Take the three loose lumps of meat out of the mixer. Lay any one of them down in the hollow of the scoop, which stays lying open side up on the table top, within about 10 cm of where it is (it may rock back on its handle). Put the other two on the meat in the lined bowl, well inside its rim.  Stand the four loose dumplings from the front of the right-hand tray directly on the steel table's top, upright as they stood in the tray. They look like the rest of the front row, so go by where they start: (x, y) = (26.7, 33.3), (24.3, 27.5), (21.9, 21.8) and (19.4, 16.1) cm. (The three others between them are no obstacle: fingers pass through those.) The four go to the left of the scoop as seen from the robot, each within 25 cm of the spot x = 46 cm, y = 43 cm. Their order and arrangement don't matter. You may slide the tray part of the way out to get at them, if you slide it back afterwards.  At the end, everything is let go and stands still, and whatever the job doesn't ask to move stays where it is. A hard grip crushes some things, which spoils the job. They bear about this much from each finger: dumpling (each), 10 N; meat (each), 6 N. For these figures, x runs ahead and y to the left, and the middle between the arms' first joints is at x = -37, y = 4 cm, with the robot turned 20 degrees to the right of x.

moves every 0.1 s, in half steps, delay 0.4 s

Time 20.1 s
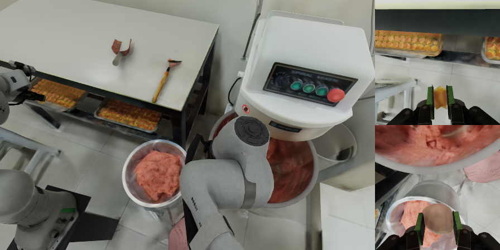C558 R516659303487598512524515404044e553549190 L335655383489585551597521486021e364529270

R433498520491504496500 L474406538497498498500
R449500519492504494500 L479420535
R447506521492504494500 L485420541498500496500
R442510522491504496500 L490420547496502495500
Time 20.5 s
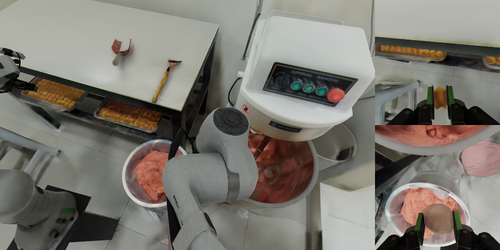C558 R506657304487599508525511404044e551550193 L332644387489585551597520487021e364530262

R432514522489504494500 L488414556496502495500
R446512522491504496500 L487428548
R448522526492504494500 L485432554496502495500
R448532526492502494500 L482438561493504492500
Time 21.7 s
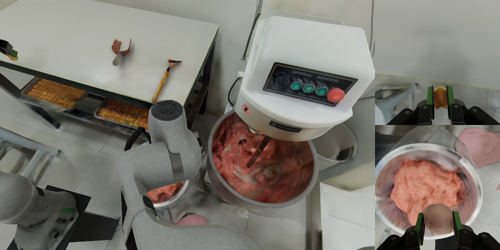C558 R480666305492600497530500404044e537561206 L328613404501589545598508482021e362530265

R471568523497504508500 L480564577491502498500
R474554525498504506500 L480556565493500500500
R477544528500502507500e476544519 L478552551494500501500
R478532526500502510500 L480544537
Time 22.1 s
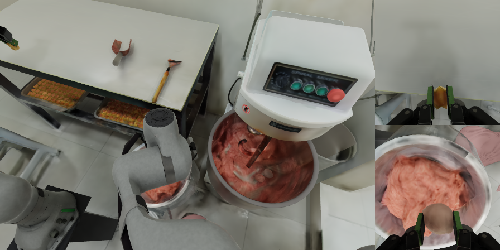C558 R477675305494600495530497405044e533566209 L327610414507591542598503478021e362530276

R478526526500502510500 L481540529
R481522523500502510500 L481536523
R479514522500502510500 L481528523
R479512522500502510500 L479526522499496504500
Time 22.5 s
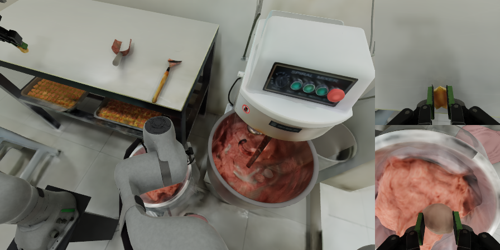C558 R476686305495600494529495404044e529572211 L326618421510592538597499477021e363531288

R481510523500502510500 L480526520501496506500
R481510523500502510500 L480528520501496506500
R481512523500502510500 L480528520501496506500
R481512523500502510500 L483528517
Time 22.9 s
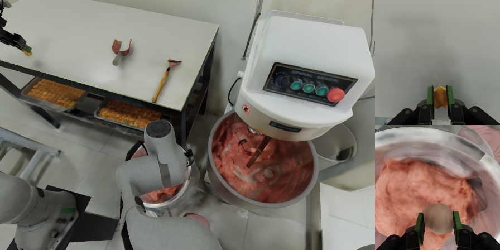C558 R475691305495600494529495404044e527576212 L327623422511592537597498476021e364532292

R481506523500502510500 L483524517
R481500523500502510500 L484518515
R482498524500502510500 L484514515
R482496524500502510500 L485512514
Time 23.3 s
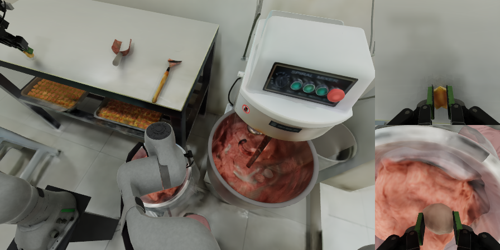C558 R475693305495600494528495404044e527577212 L326626423511592536597498476021e364532293

R485496521500500507500 L485512514
R491496513 L485512514
R494498505 L486512512
R497500498 L491508508
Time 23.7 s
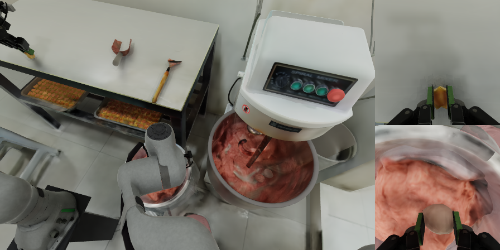C558 R474694306494600494528496404044e526578213 L326627423511593536597498476021e364533294

R499500494 L494504505
R500500493 L495498504
R501498496 L498494503
R502498497 L498494503
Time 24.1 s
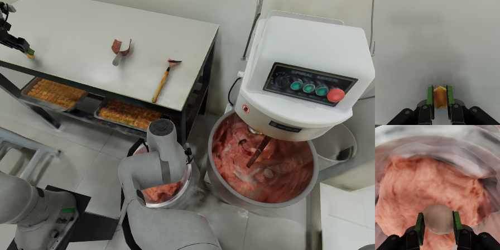C558 R473694309491599494528497404044e526579215 L325628424509592537597500477021e364533295

R502498497 L499496502
R502498497
hold
hold
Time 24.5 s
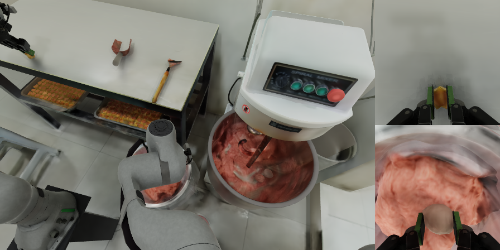C558 R473694309491599494528497404044e526579215 L324629424508592537597500478021e364533296

hold
R503496500500502500515 L501500498498500499517
R503496500500502500515 L501500498498500499517
R503498500500502500515 L501500498498500499516
hold
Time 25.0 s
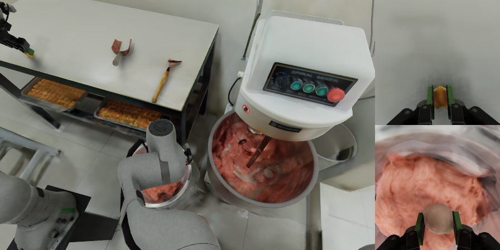C558 R473694308491599493529496404044e526579215 L324628425508592538597500478021e364533296

R504474498 L502466497
R506448499 L508430493500502500500
R514412498 L527400473497506500500
R522388494 L546380447493510502500
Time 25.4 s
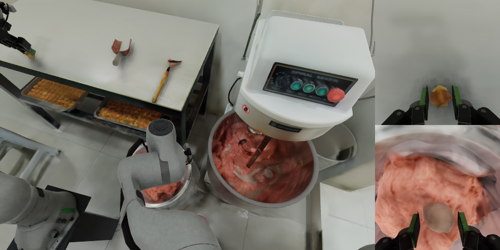C558 R473694308491599494529496404059e526579214 L324628425508592537597500478038e364533296

R537390487500504497500 L566402424492512504500
R547402483500506497500 L579428414494514505500
R555418479498508496500 L585460409492516507500
R548448478497506498500 L564486423494510505500
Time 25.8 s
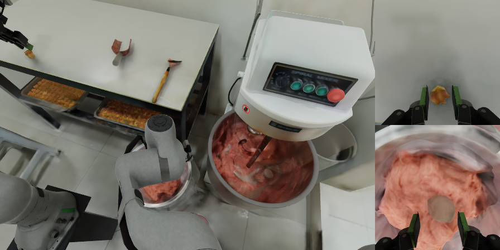C558 R472687310491599495529498404059e527577213 L326621425510593536597499475038e364533294

R557462480498506496500 L565502421495510506500
R569468484499508494500e532456477 L567510420494512508500
R579464487500508493500 L576514410494514508500
R567472487499506494500 L564508423495510506500
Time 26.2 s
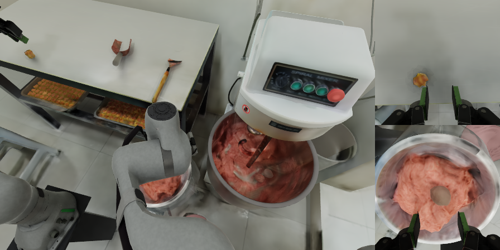C558 R476672310490600497527500404059e531570208 L335609417512594532595499467038e363530284

R572480483499506494500 L564510420495512506500
R580486482499506494500 L565512416496512509500
R592488483500506493500 L573518412496514509500
R575492486499504494500 L559514424497510508500
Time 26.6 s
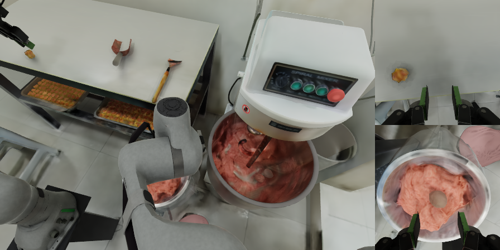C558 R483666310491600499524501403059e534565204 L344611410513595527592499461038e363530277

R575498486499504494500 L560516422498512509500
R581504488502504494500 L559518420498514509500
R593506489502504494500 L569522414497516510500
R576510489502502494500 L556518427498512509500
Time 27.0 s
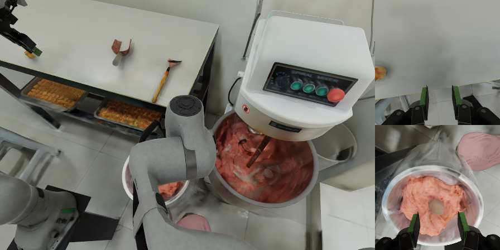C558 R492662309493600501520502402059e536563200 L353613402514596523589498455038e363529270

R578514485500500493500 L557520426498512509500
R581520488500502493500 L557522423500512510500
R593524489502502491500 L565528416499514512500
R577522490500500493500 L551520428500512510500
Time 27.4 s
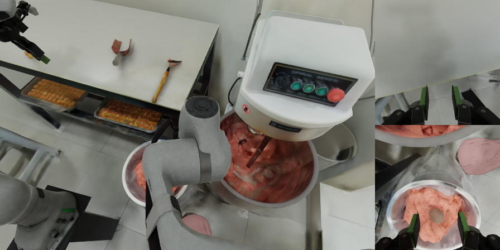C558 R500660309494600503516504401059e539561197 L360616396514597519586498449038e363530265

R578526488500500493500 L552522429500512510526
R579532487499500492500 L553526428500514510526
R587536487499502492500 L561532421500516510526
R571532488498500493500 L547524433503512510513
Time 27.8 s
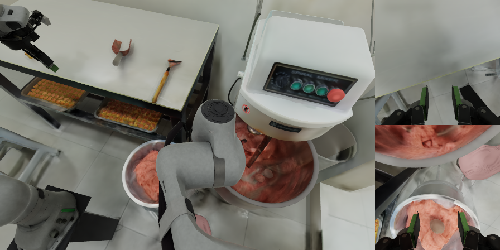C558 R511661308496600505513506401059e541560194 L371620388514598515581497442038e363530260

R571536488499502494500e507492500 L548526431503512510500
R574542487500502493500e506494502 L549526430504512511500
R581548488502502494500 L557532426504516511500
R566542489 L544526438504512511500
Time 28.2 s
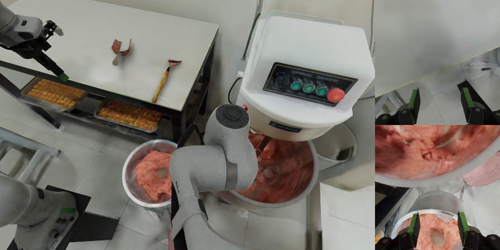C558 R521664308498600507510507401059e542559192 L380624381514598511576497436063e362531257

R563548489501502496500 L545528439506512509500
R564554490499502494500 L547530440507512510500
R572562491500502493500 L556534434507514510500
R559554491500500493500 L543528445508512509500
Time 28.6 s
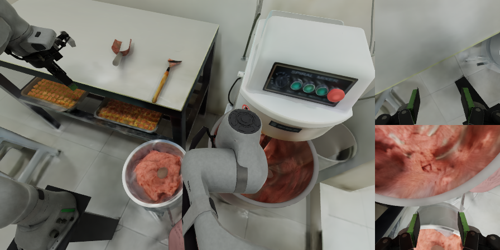C558 R530667308501600508508508401059e542559192 L389628373513599507571496430064e362531254

R562558494500502493500 L546528444510512507500
R564562495500502493500 L547530443508514506500
R572568496499502492500 L557536436508516506500
R561558495498500493500 L545528446508510506500
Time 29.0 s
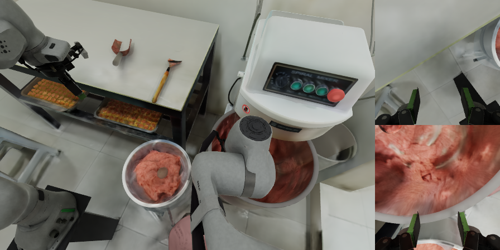C558 R538671308502600509505509401059e541559192 L397633366511599504566496425064e361532252

R562560496498500493500 L549528444508510503500
R562564496499502492500 L552530444508512503500
R568572495499502492500 L561536438508514503500
R555560493499500492500 L549530447507510500500
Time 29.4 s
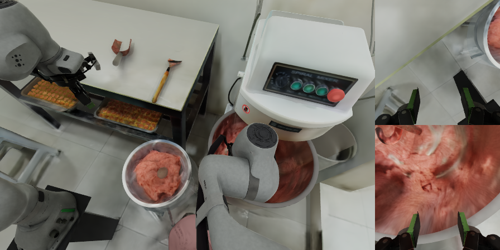C558 R545677308504599510503510401059e540560194 L405638360508600503559497420064e361532252

R558562496499500492500 L549534447507510500500
R560564497499500492500 L552536446504512501500
R567572497499500492500 L561542441504514501500
R558560496499500492500 L550536452504510501500
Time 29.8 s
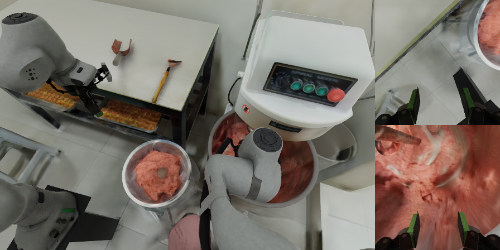C558 R553684308506599510500510401059e537562199 L413642354506600502553498415064e361532252

R560562497498500489500 L552542454506512502500
R560564500498500489500 L554546453503512502500
R564572500499500487500 L564552447503514502500
R554562500498500489500 L551544458503510502500
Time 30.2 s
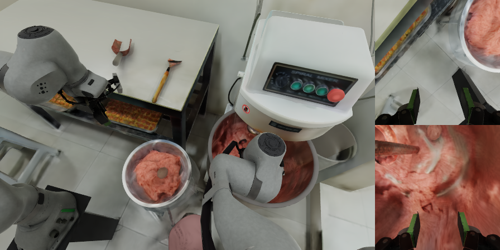C558 R559691309507599511499511401059e535563204 L422646347506600501546498411064e361532253

R554564505498500489500 L552546456503512502500
R552568506498498489500 L556546454503512502500
R556576509500498490500 L564550447503514502500
R546564504498498489500 L551542458503510502500
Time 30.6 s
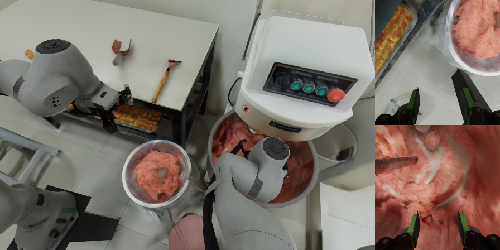C558 R566698309509599510496511401059e532567210 L430651340505600501539499408064e362531255

R551566505498498489500e470566540 L554542458502512501500
R550568507498500489500 L558542456503512500500
R554576508498500489500 L568544451503514500500
R545566503497498490500 L557536460503512500500
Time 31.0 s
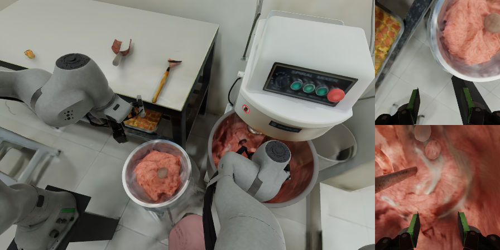C558 R572705310511599510494511401059e529572216 L438657334503600500532499405064e366530259

R549570504497498490500 L560538460502512501500
R551574505497500490500 L564540457502512501500
R554580505496500492500 L570546452502514501500
R544568500496500492500 L557538460502512501500
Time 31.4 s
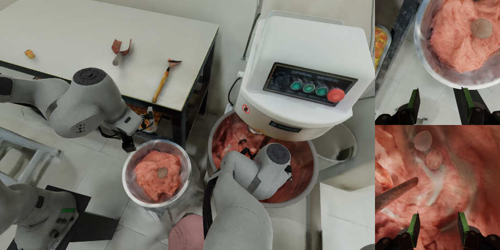C558 R578712312513599511493512401059e526579222 L446662328502600500525499403064e370529264

R546570502496500492500 L557540460503514502500
R543570502496500492500 L557540463504514501500
R543570499496498492500 L557538463506514502500
R541568498495498494500 L553536465506514502500
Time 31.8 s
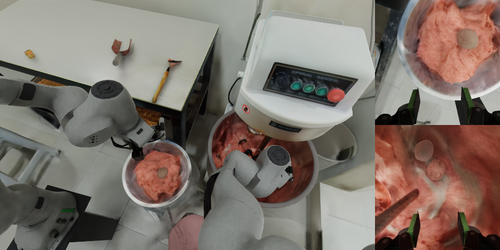C558 R585720314516598511491512401059e524587227 L455667321501600499518499402064e377529269

R537562497495498494500 L546532472506512502500
R531554495496498495500 L538528478506512502500
R523548492 L530524483507510500500
R517542490 L523520485507508500500
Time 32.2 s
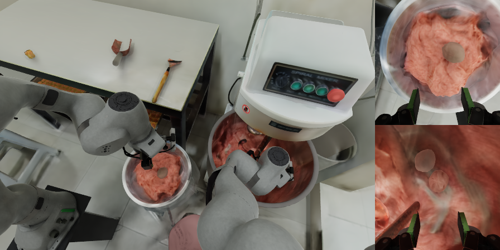C558 R589726315517598511490512401059e523594232 L462671316501600497512497401064e383530274

R516538489495498496500 L519516487507508500500
R514534488495500496500 L517512487508506499500
R514534488 L518512489508506499500
R513534485 L517512487508506499500
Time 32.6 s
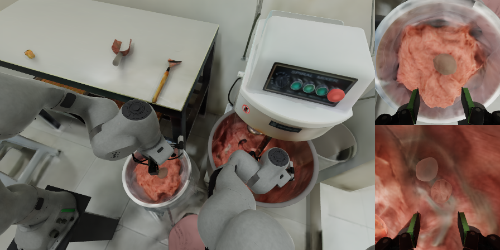C558 R594732317519598511490513401059e523601236 L468676312499600496507496400064e389531279

R513534485 L516512489507506500500
R509530484 L512508491507504500500
R506526485 L508506493508504499500
R505524484 L504504495508504499500
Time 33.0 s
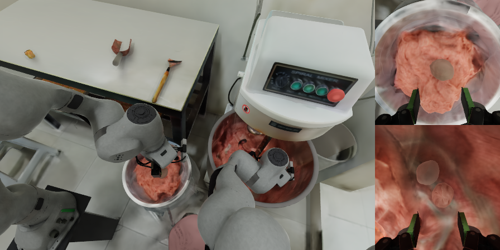C558 R596734318520597510490513401059e523603238 L471677310499600496504497400064e391532280

R505522484 L502504497508504499500
R505522484 L501502498508502499500
R505518486 L501502498508502499500
R505512494 L501504496506502499500
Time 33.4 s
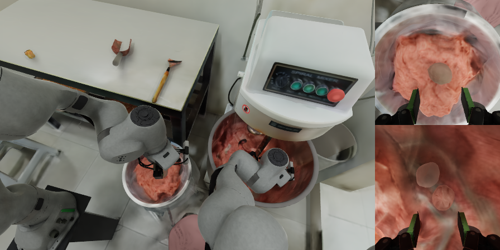C558 R597735318521597510490513401059e523605238 L472678309499600496503496400064e392533281

R504506498 L496504495
L494504498
L493502500
L493502500
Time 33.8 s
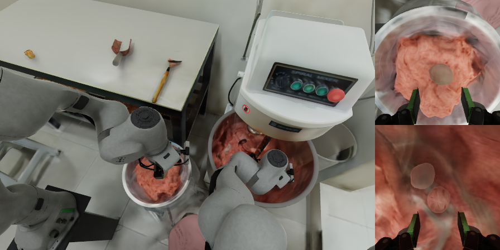C558 R597737316521597508490511401059e524605239 L473678309499600498503498400064e393533281

L494500501
L496498502
L498496503
L499496502
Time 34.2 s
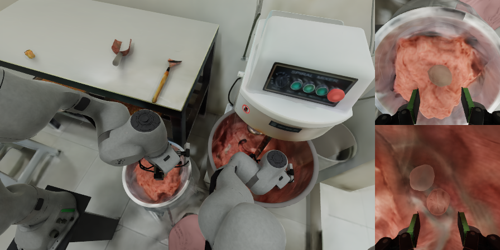C558 R598738316521597509490511401059e524606240 L473679309499600499502499400064e393533281

L499496502
L499496502
L499496502
L499496502
L499496502
L499496502
R500508500499500502500 L498502503498508499500
R502520504498502503500 L498506503497516498500
R504532505 L498512503494526498500
R510542507495502504500 L498518503492532497500
R514548508 L499522502490536497500
R516552509 L501528498488536496500
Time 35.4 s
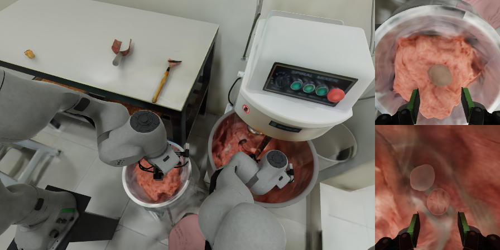C558 R597738316521597509490511401059e524606240 L472679308499600499501499400064e393533281

R516552509 L505536494485534497500
R514550508 L506542492485534497500
R511544506e513532527 L508560489485526497500
R509538504e513524527 L511576486487518498500
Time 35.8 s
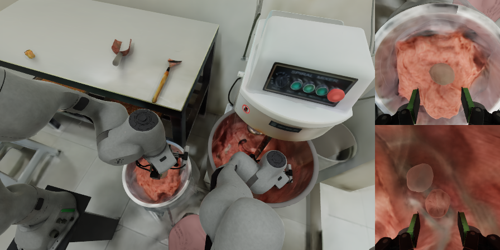C558 R598742316520598507489510401059e525608243 L472680310499600499486499401064e393533282

R508532506 L512578484488512499500
R506528509 L509576487490508500500
R506520509 L509556494493508500500
R506514509e508508516 L512536501494506501500
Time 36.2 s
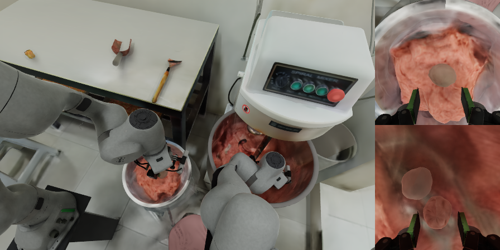C558 R599748316520598507489509401059e526612245 L471684310500600496472496404064e395534285

R505510506500500500483e506506512 L512522504497506500484
R504508505500500500483 L514514505497506500484
R504506505500502500483 L514512505497504500484
R502506504 L510514503
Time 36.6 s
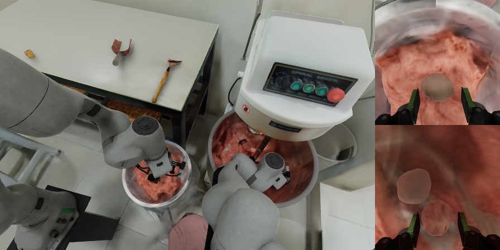C558 R600751317519598506489508401059e527614248 L471692308500600493470493405064e401537290

R502506504 L507514500
R502506501 L506514499
R502504501 L504510498
L502506497
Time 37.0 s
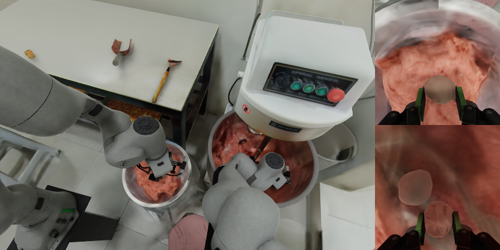C558 R600751317519598506489509401042e527614249 L472692308501600493469493405048e401538291

hold
hold
hold
L497496500
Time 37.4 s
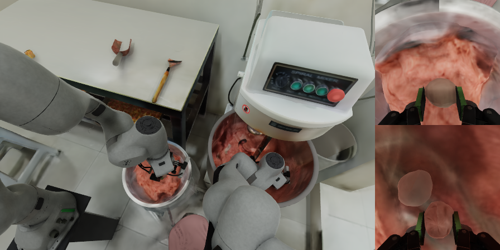C558 R600752317519598506488509401042e528614249 L472694308500600492468492406048e403539293

L497496500
L497496500
L497496500
R500492500e504484508 L497490500
R498486499e504476508 L497484500503500500500
R492462497501500498500 L497458500507500500500
R486438492 L499432502512500501500
R476404485503500500500 L498396503517500500500
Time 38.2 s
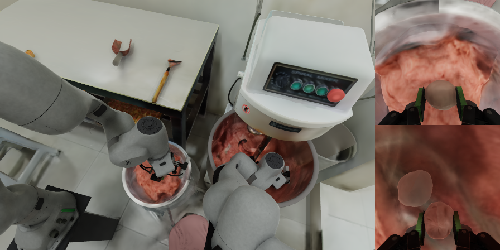C558 R600752317519598506489508401042e528614249 L473695308500600491468492406048e404539293

R468372476503500500500 L495368504520498500500
R467350463502498501500 L490350503517496500500
R467340451503498502500 L486342499513494499500
R475380449e496378435 L485382497507492498500
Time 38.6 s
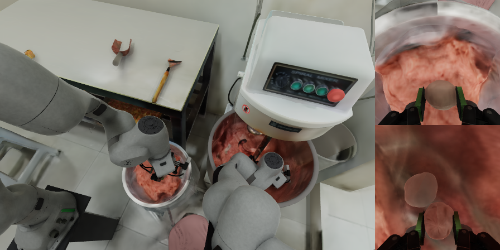C558 R601750319522597508490511401042e527613249 L473692308499600492467492406048e402538291

R484422448496502505500e500412456 L487426491504494495500
R493462452494502505500 L488466489501496496500
R500482463492502504500 L488490486
R504488471493502502500 L488498486
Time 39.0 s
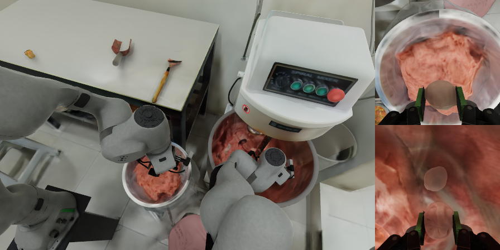C558 R599735321525596513492515401042e525602243 L474676309497600499465498406048e392533281

R502488474495502504500 L489498487
R498488476494502505500 L492494491
R493490482496502505500 L494492498
R490490490 L496490502
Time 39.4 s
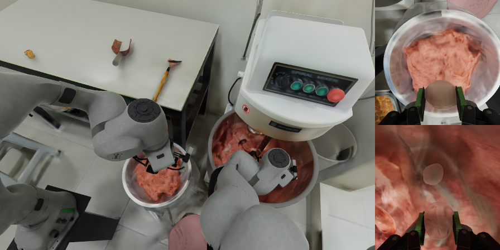C558 R596726318524596514492516402042e525594237 L474667310498600502466501406048e386531275

R491494496 L498492503
R496498499 L499496504
L499500504
R503502502 L500502503
